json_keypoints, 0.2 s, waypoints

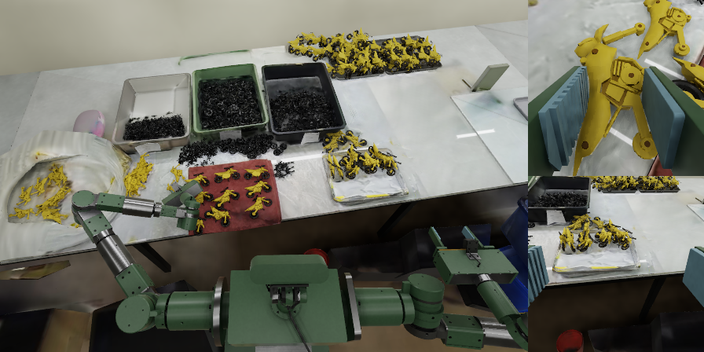R 179 -473 361, 92 -2 -39, -1 -100 4, 86. L 513 427 43, 58 46 -67, 63 -78 1, 34. Camera -110 46 1136, 53 0 -85, -2 -100 -1
{"right": {"points": [68.4, -470.4, 407.0, 179.6, -420.4, 358.6, 178.5, -526.3, 362.8]}, "left": {"points": [442.9, 371.4, 122.9, 529.7, 406.1, 43.0, 496.0, 448.0, 42.6]}}

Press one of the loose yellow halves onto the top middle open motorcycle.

{"right": {"points": [68.3, -470.3, 407.1, 179.5, -420.3, 358.8, 178.5, -526.2, 363.0]}, "left": {"points": [438.4, 376.3, 151.0, 520.8, 413.7, 71.6, 510.6, 430.8, 71.5]}}
